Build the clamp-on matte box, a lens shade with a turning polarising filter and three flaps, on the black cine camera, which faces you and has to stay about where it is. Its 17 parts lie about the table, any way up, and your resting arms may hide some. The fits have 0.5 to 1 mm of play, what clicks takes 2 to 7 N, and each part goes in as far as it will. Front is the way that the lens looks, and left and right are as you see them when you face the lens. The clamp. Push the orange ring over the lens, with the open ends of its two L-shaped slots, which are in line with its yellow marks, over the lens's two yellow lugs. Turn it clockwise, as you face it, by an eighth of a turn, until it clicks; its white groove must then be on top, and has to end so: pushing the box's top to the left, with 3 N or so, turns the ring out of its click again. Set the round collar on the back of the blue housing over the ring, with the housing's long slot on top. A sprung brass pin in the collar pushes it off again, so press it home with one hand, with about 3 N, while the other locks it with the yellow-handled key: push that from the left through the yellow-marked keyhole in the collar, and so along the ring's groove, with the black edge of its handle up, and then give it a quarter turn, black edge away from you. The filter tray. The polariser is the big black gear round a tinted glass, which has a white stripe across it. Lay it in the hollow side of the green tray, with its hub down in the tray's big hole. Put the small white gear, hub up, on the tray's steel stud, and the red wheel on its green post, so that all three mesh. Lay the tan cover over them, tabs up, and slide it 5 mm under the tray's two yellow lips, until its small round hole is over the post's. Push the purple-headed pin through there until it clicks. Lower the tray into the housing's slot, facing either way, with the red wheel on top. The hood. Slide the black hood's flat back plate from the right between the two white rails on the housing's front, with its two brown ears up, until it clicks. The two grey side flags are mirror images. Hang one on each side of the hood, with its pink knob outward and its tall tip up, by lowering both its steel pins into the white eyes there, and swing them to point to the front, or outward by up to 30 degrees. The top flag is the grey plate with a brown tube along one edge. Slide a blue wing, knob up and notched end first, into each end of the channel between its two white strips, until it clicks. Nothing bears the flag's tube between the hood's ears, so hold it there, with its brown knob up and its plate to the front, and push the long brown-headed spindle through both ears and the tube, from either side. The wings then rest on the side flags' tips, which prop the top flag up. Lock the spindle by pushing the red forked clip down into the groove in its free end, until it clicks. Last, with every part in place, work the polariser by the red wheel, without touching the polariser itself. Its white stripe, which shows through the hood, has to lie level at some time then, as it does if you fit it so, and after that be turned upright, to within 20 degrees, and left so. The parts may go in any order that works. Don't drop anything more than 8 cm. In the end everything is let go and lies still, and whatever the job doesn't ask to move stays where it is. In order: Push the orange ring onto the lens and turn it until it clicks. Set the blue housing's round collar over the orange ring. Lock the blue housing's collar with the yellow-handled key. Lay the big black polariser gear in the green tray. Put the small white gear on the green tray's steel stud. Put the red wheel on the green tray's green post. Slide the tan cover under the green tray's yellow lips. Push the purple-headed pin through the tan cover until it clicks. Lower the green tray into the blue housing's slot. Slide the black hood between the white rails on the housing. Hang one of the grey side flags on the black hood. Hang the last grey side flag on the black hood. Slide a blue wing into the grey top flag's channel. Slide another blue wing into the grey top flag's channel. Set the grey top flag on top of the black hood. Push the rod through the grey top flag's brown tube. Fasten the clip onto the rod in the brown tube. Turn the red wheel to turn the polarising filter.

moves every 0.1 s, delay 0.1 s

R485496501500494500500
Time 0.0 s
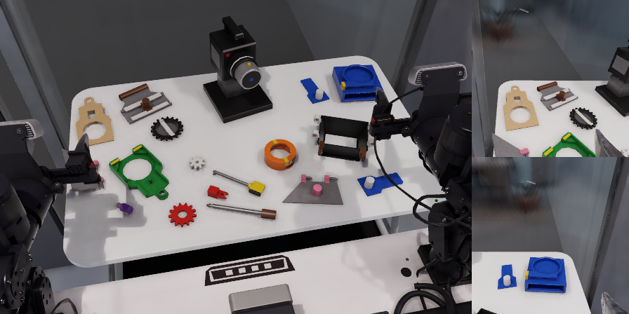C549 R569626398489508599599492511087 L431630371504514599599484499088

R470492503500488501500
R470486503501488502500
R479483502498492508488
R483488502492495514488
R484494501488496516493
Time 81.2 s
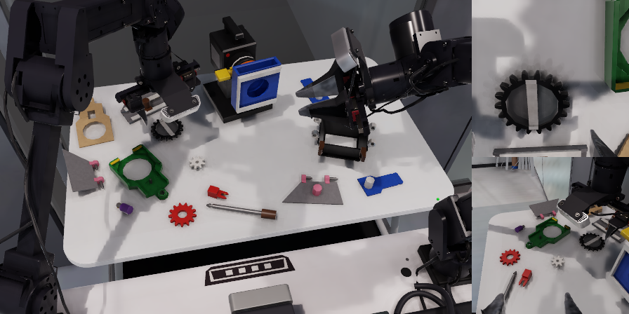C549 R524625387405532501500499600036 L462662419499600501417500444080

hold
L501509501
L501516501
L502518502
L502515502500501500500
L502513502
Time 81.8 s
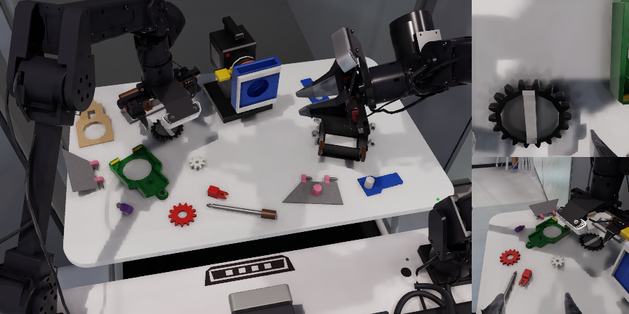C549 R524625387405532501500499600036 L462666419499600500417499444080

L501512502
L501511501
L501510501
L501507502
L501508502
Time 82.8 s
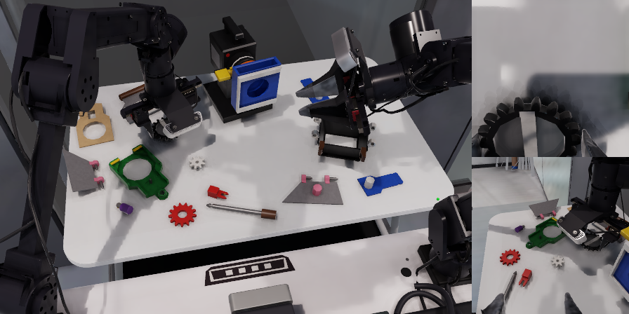C549 R524625387405532501500499600036 L463672419499600500417499445069

L500503501500500500489
L500503501500500500489
L500503501500500500489
L500502501
L500502501
L500502501
L501502500
L501502500
L500502501
L500502501
hold
L500493500500496500490
L500484499500492500490
L498481495500485500490
L497481492500480499490
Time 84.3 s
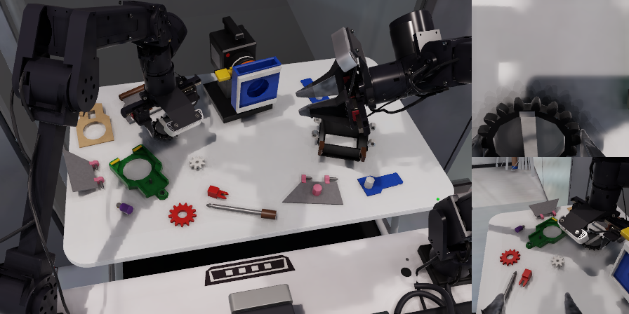C549 R524625387405532501500499600036 L463671419499600500420499440068

L496481489500478499490
L495483488500478499490
L495486487500478499490
L495487487500477499490
L495488488501477499490
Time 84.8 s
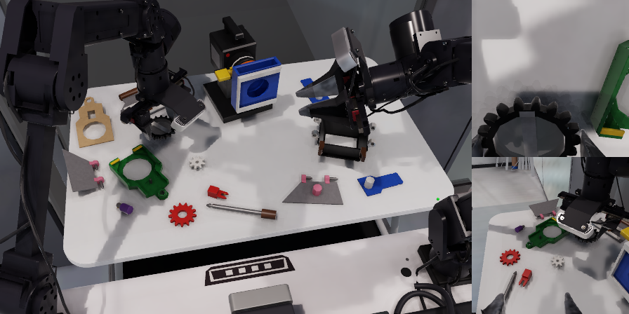C549 R524625387405532501500499600036 L460666414498600499443498418068

L496488488501477499490
L495488488501477499490
L495489488501478499490
L495490488501478499490
L495491488501477499490
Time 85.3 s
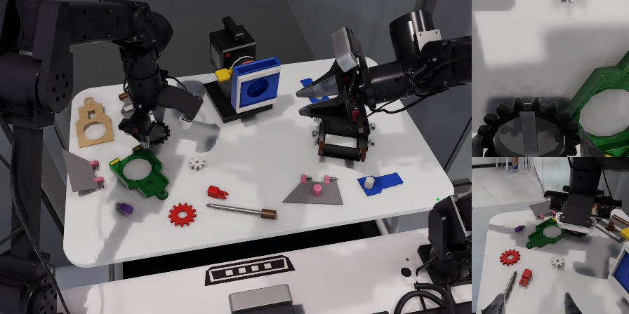C549 R524625387405532501500499600036 L457664408498600498474498403068

L495491488501477499490
L495491488501477499490
L495491488501478499490
L495492488501478499490
L495493488502477499490
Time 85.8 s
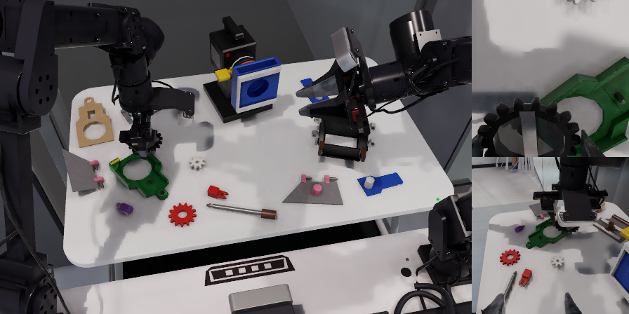C549 R524625387405532501500499600036 L454663401498600498508498400068

L496494488502477499490
L496495488501477499490
L495496489501478499490
L497496493501485499490
L498497495501487499490
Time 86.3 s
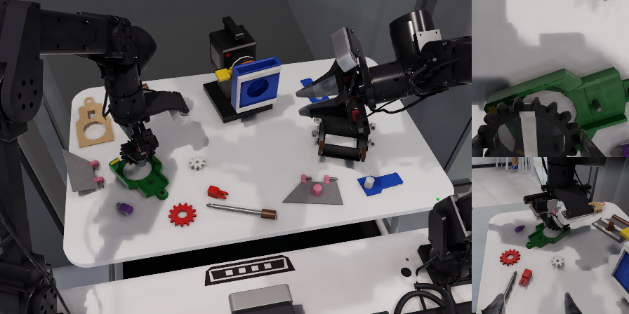C549 R524625387405532501500499600036 L452664395499600498540498408068

L498498495502486499490
L498498493501486499490
L500496497501491499490
L501498499501491499490
L501500499502490499490
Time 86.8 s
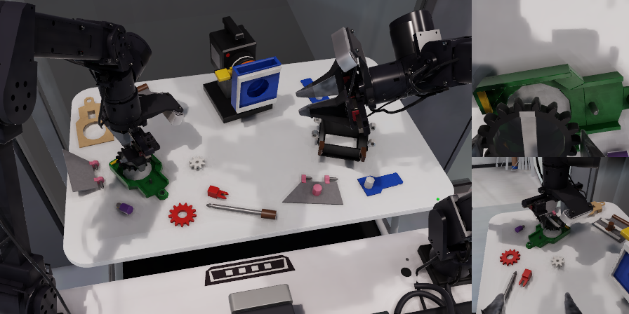C549 R524625387405532501500499600036 L451665393499600498555499417068

L500502498501488499490
L500501498501489499490
L501498500501493499490
L501496500501497499490
L502495500
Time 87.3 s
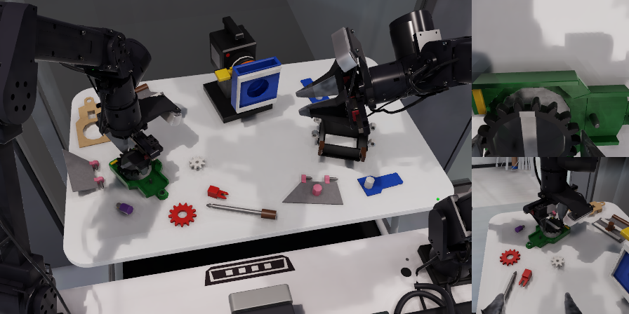C549 R524625387405532501500499600036 L450667392499600498565499424068

L502495500
L501495500
L501495500
L501496500
L500498499
hold
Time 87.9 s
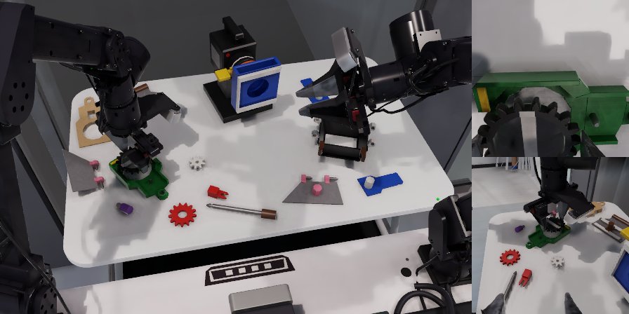C549 R524625387405532501500499600036 L450667393500600499566499425068

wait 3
L501500499
L502500499
L502502499
L501503500
L501502501
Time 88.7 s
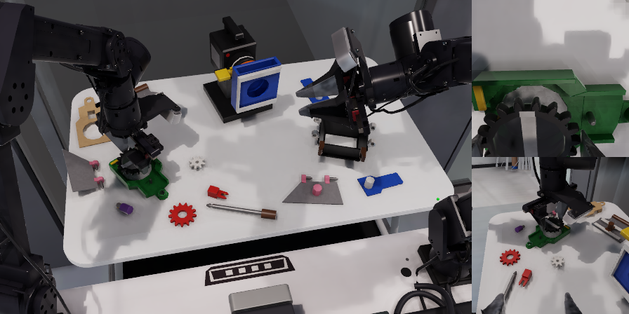C549 R524625387405532501500499600036 L451667392500600499566499425068

L501502502
L501502501
hold
hold
hold
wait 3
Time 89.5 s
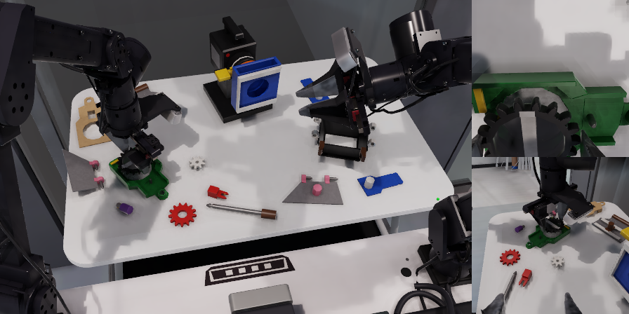C549 R524625387405532501500499600036 L451667392500600499566499425068

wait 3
L500501500499499500490
L500502500
L500504500
L500505501
L500507501
L500505500
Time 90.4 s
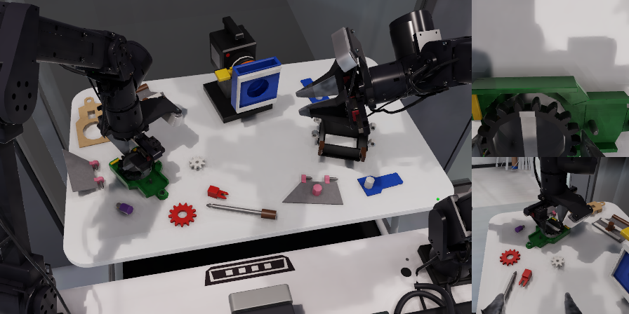C549 R524625387405532501500499600036 L451669392500600498567499426068

L499503500
L500502501
L499503500
L499503500
L499503500
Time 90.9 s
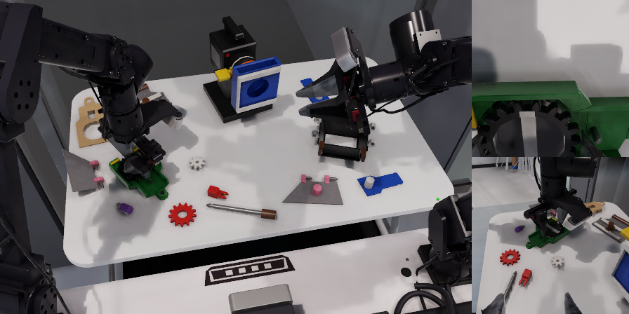C549 R524625387405532501500499600036 L451670392500600498567499426068

L499503501
L500504501
L500504500
L499502500
hold
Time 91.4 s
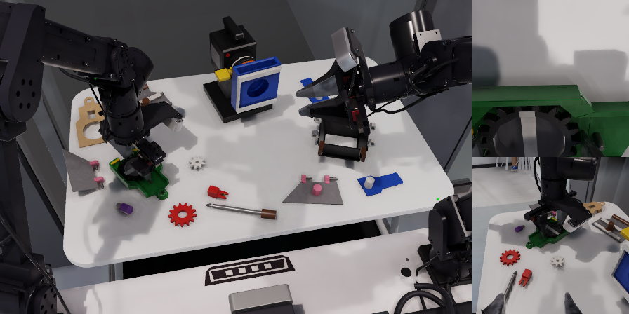C549 R524625387405532501500499600036 L451672392500600498567499426068

hold
hold
L500501500500500500514
L500501500500500500505
L501488500500502501500
L502475500500505502500
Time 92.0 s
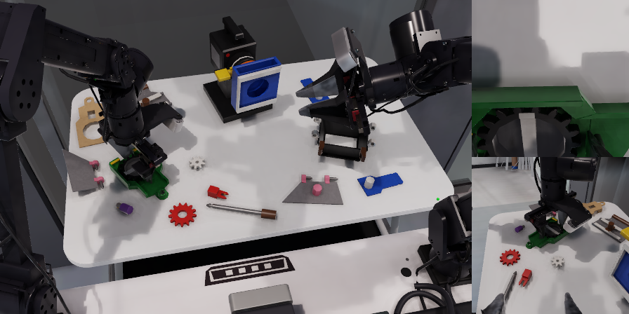C549 R524625387405532501500499600036 L451672392500600498567499426074

L509473500499511506500
L515477499498516509500
L519486496497518511473
L519490495497518511473
L520492496497518511484
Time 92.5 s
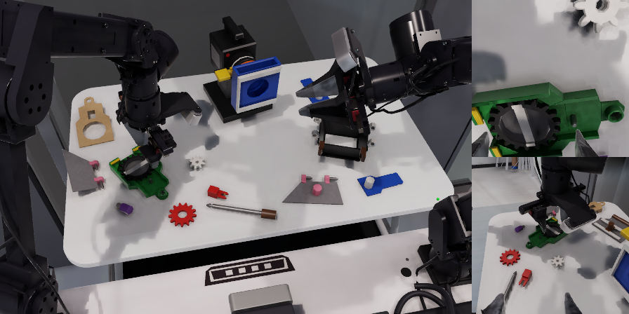C549 R524625387405532501500499600036 L458663393490599498551503414054

L520492498498518511500
L520494498498518512500
L520494498498518512500
L520494498498518512500
L520494498498518511500
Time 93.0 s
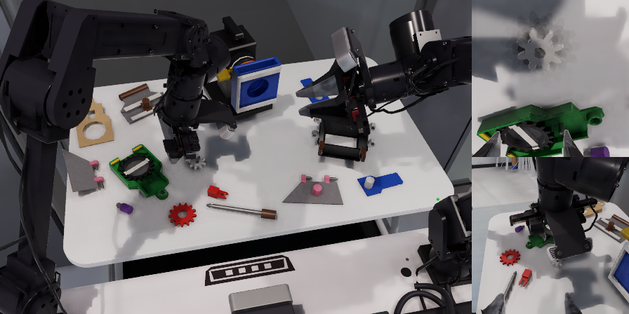C549 R524625387405532501500499600036 L470661393474597500524506403045

L520495498497518512500
L519496498497518512500
L510496498498512508500
L507496499499510507500
L509497501500510507500
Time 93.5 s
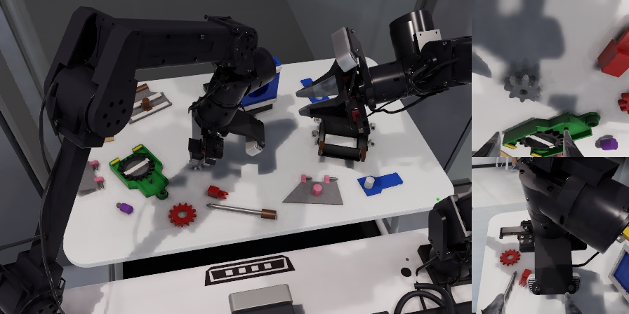C549 R524625387405532501500499600036 L480660392462593505499504400045

L510499500499511508500
L508498499499509506500
L503499501499507506500
L501501502500507506500
L501503501500508506500
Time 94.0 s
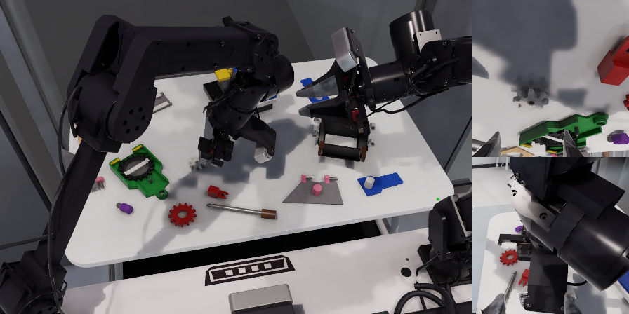C549 R524625387405532501500499600036 L484661393457590509486503401045

L502503501500509506500
L502504502500508505500
L501502502500506504500
L500499502500504503500
L499497501500502502500
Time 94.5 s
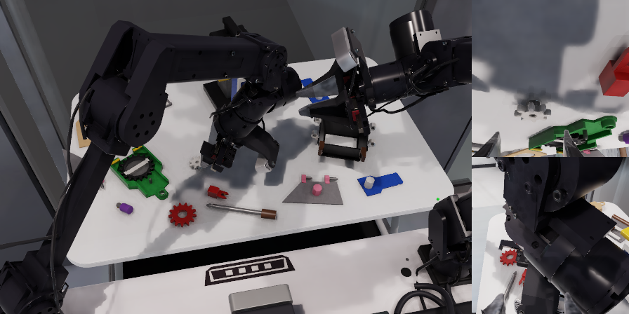C549 R524625387405532501500499600036 L485664393453587512477500403045

L499496500
L499496500
L499497500
L499498500
hold
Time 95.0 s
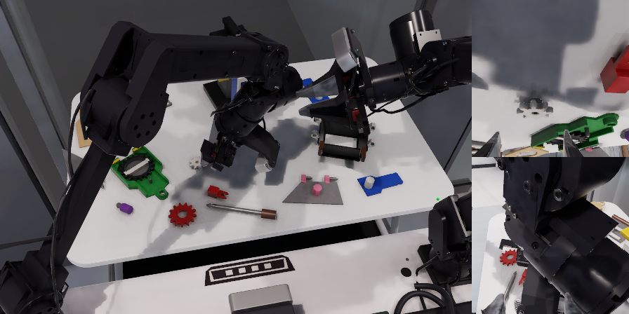C549 R524625387405532501500499600036 L485663393452587512476500403045

hold
hold
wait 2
L496507502500499500500
L492513503500497500500
L491515504500496500500
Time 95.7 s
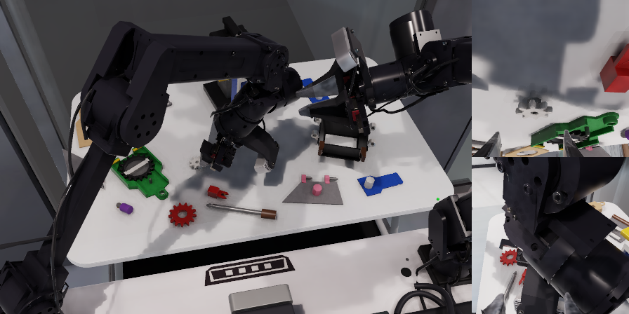C549 R524625387405532501500499600036 L484664393451587512476500403045

L493511503501497500500
L496509502
L496508502
L496507503
L496507503
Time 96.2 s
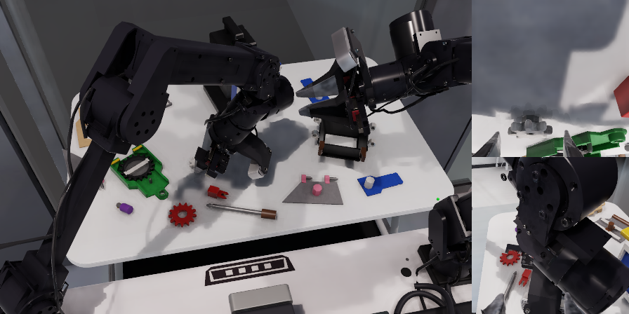C549 R524625387405532501500499600036 L481669394451586511478499402045

L497505502
L497505502
L496506502
L497505502
L498503501500500499475
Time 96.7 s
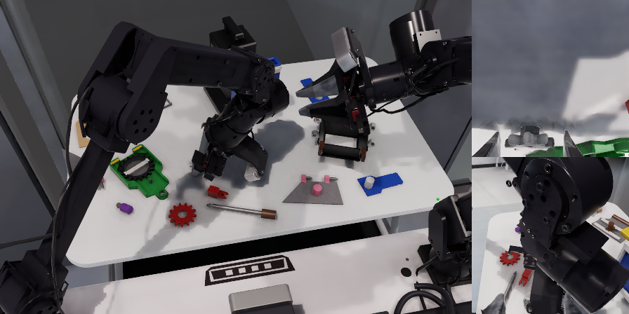C549 R524625387405532501500499600036 L480671395451586511478500402045

L499501501500500499475
L499500501500499500486
L500500501500499499489
L499500501500499499489
L500501500500499500489
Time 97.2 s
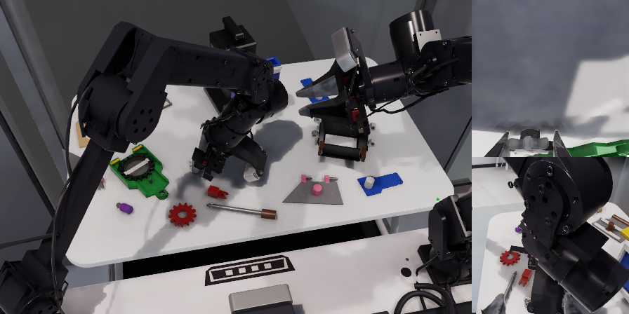C549 R524625387405532501500499600036 L480672395451586511478500402032

hold
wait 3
L500492499500498496490
L500485499500495492490
R494505498492503501500 L501484499500491486490
R488509495485505501500 L500487498500489483490
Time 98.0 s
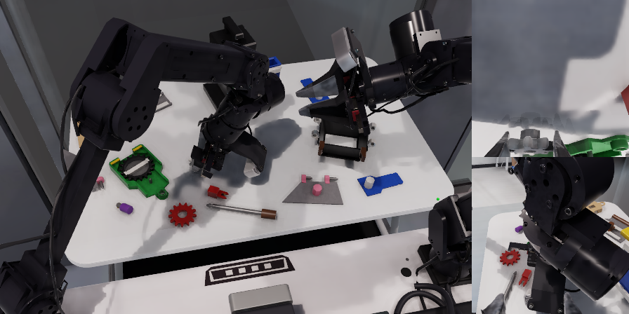C549 R524626387405532501501500600036 L480669394456589508482500402032

R484511495481506501490 L501492497500488481490
R484510498480507501490 L503492498501488481490
R485511498479508500494 L504492498502488480490
R485511498479508500500 L504492497502489479490
R484510498480508501500 L503492498502489479490
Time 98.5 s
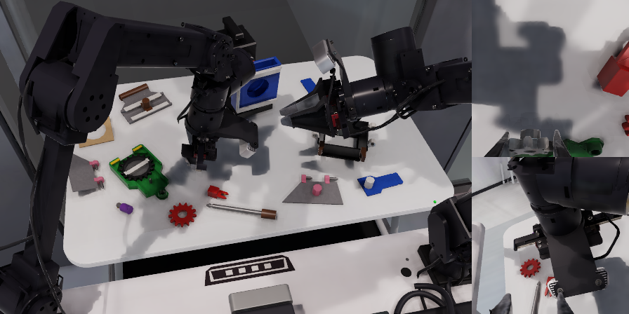C549 R517631383405531498508530595027 L479665391482598502502502400032

R484510498480508501500 L504492498502489479490
R484510498480508501500 L505492498502490478490
R484510499480509501500 L505491498503491478490
R484509499480509501500 L505491498503491478490
R484508499480508501500 L505491498504491477490
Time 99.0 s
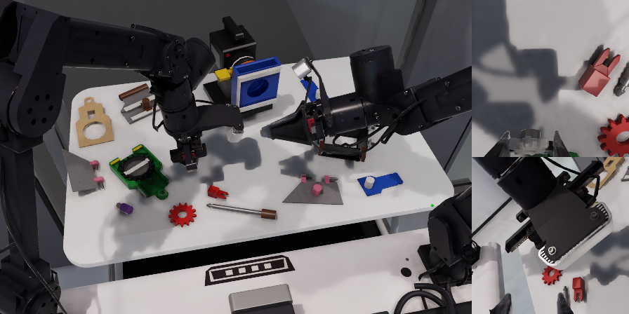C549 R509636380405530498517560578027 L479663388513599503519500402032

R484509499480508501500 L505490498504492477490
R484509498481508501500 L506490499505493477490
R484508499481509501500 L506489499505494477490
R484508499481509502500 L506489499506494476490
R484508499481509502500 L505488498506495476490
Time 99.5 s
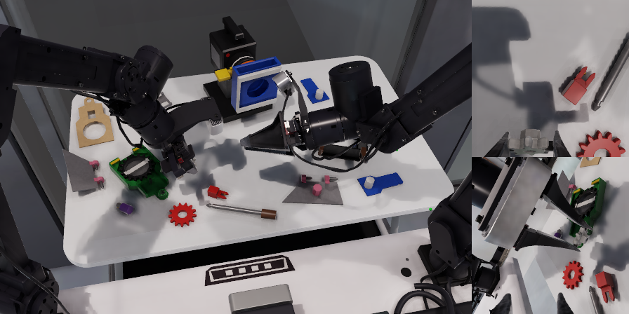C549 R501641378404529498523582552027 L479660384543590510531496405032

R483507499481508502500 L505487498507496476490
R483506500481508502500 L505486498508498476490
R482506501481508502500 L505485498509498476490
R482504502482508502500 L505485498509500477490
R484502502484508502500 L504485498509501479490
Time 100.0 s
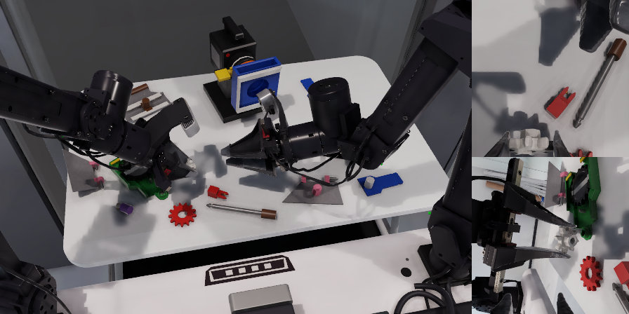C549 R493646376404528498527594521027 L479658380570569520536491407032

R488500502488507502500 L503486499508501483490
R494499503494505502500 L503486498509502484490
R498498504499503501500 L502487497509503484490
R499497503 L502488497509504485490
R500498503 L502488497509504486490
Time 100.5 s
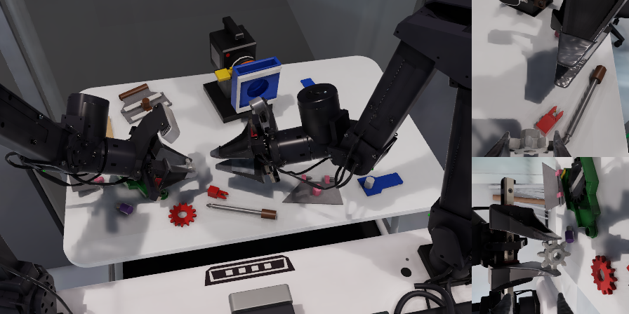C549 R490647376404527499527596506027 L479654378584548525533492406032

R500498503 L501488496509505486490
R500498503 L501488495509506486490
R500498502 L501490496508505490490
L501492499506503494490
L500494500504501497490
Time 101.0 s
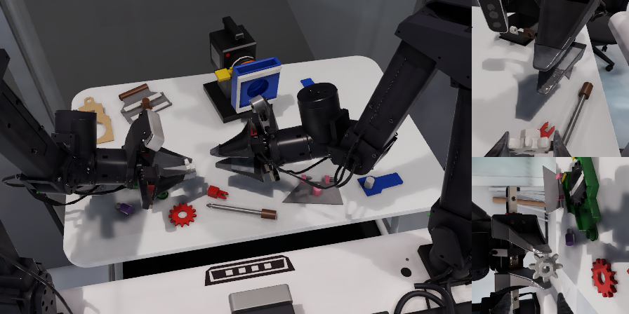C549 R490647376404527500527596506027 L480652376592531524527495404032

L500496500
L500496500
L501496500
L500497499
hold
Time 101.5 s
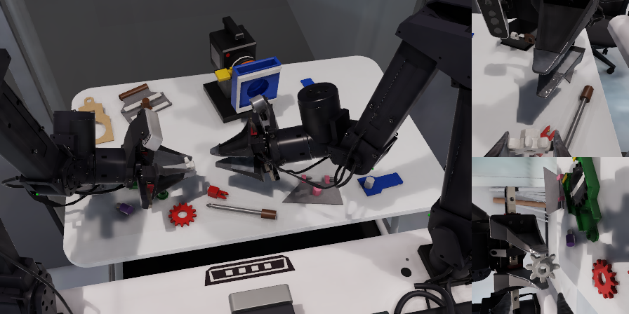C549 R490647377404527501527596506027 L480651376593529524526497404032

hold
hold
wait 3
R492503500499500500500
R485505500
R484505501498500500500
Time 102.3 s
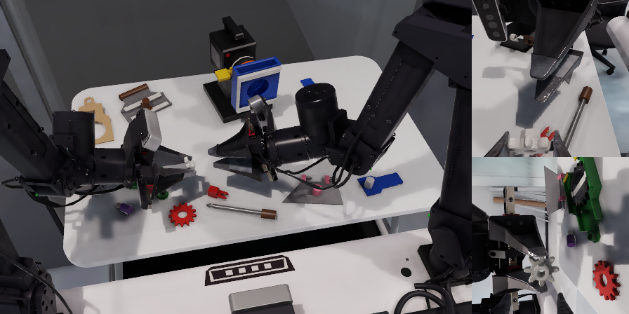C549 R488647376404526500526596506027 L480651376593528524526497403032

R489504501
R491503501
R492503501
R492503501
R492503501
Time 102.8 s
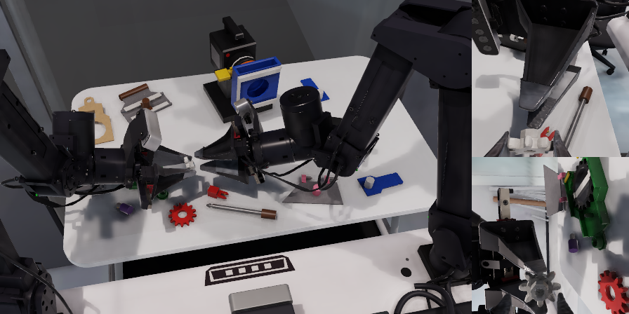C549 R483649376404526500526596506027 L480651376593528524526497403032

R495502501
R495502501
R494503501
R494503501
R497502501499501500479
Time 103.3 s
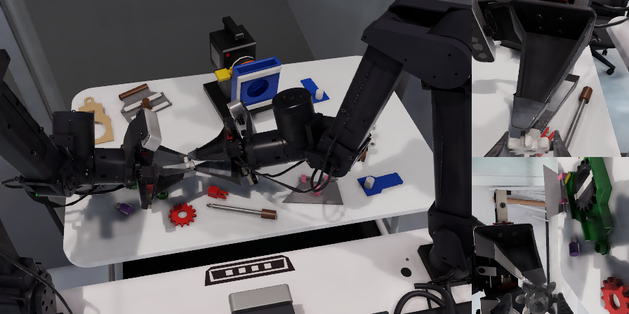C549 R480650376404526500526596506027 L480651376593528524526497403032

R499501501499501500479
R500501501499501500490
R500501500499500501494
R499501500499500501494
R500500500499500500494
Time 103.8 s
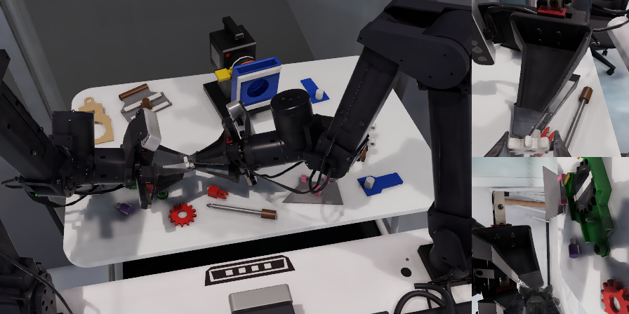C549 R479650376403526501526596505012 L479651376593528524526497403032

hold
hold
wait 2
L500500501499500500514
L500500501499500500511
L500500500500500500506
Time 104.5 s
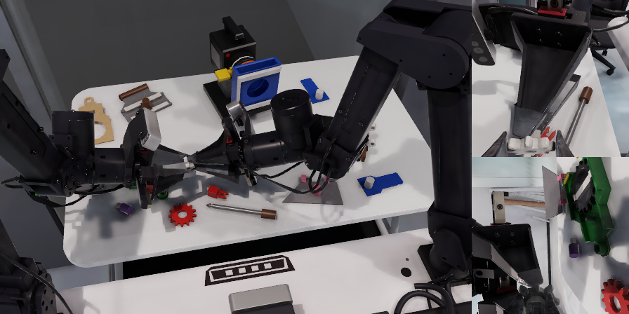C549 R479650376404526500526596504012 L479651376593528524526497404038

L500501499
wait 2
L486495498500494502500
L472491495499488503500
R502500502502500495490 L467485495497484505500
R505500503504499489490 L469483495495483507500
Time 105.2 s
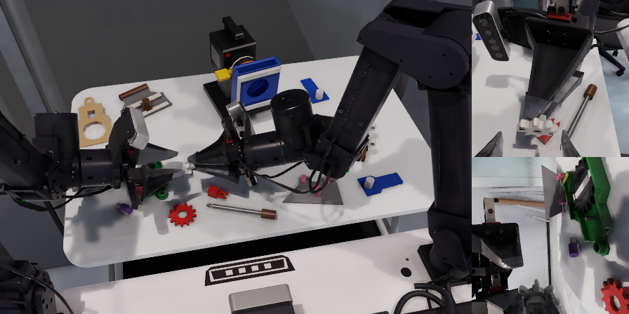C549 R480650376404527500527596504012 L473647375589530533536498407042

R505502503504500490490 L480489496494488506500
R499508504504500487490 L480490496492488506500
R492510505504500484490 L475484497492486507500
R492507503504500487490 L479485498494488506500
R494510502504500486490 L479487496493488506500
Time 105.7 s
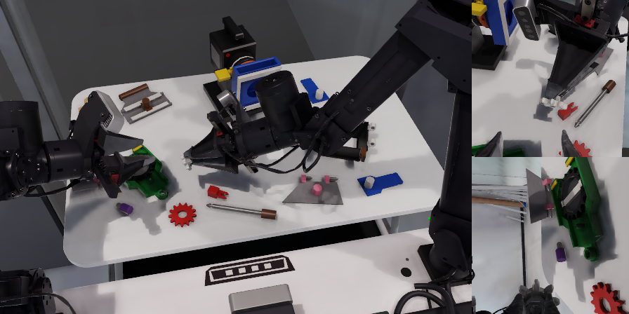C549 R478649378410543501543590511012 L462638374577540550555498416042

R492510503505500484490 L475482496492486507500
R492507503504500487490 L479483498494488505500
R493509503504500486490 L479485496493488505500
R492510504504500484490 L475481496492486507500
R493509502504499486490 L478481497494488506500
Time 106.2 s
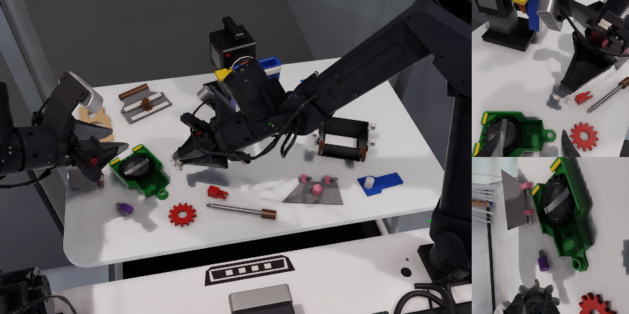C549 R473651380420560504559579517012 L452629372562551560570498429042

R494511502504499484490 L478483496493488506500
R491512503505500482490 L475480495492486506500
R494510502504500486490 L481484497494490505500
R496511502504500485490 L492496497496495502500
R493511504505499482490 L498503498497498501500
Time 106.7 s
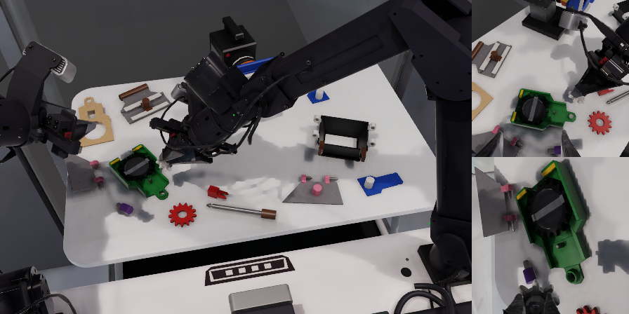C549 R468653381434575507574563523012 L442619371546561565582500442042

R490511504507499479490
R491514503506499478490
R494516503506500478490
R495515504506500478490
R500511503505500485490
